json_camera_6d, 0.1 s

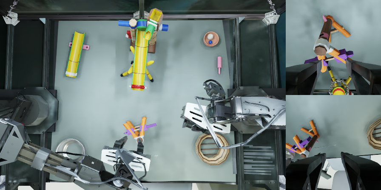R 154 107 635, -30 32 90, 91 38 17, 27. L -36 160 670, 13 -29 95, -98 -17 8, 38. Camera 854, 0 -7 -100
{"right": {"position": [0.154, 0.107, 0.635], "rotation": [0.285, -0.868, 0.407, 0.911, 0.378, 0.168], "gripper": 0.027}, "left": {"position": [-0.036, 0.160, 0.670], "rotation": [-0.137, 0.944, 0.301, -0.982, -0.168, 0.080], "gripper": 0.038}}

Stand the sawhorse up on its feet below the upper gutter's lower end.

{"right": {"position": [0.169, 0.106, 0.619], "rotation": [0.121, -0.927, 0.355, 0.957, 0.204, 0.208], "gripper": 0.028}, "left": {"position": [-0.027, 0.179, 0.674], "rotation": [-0.289, 0.878, 0.382, -0.939, -0.337, 0.064], "gripper": 0.038}}
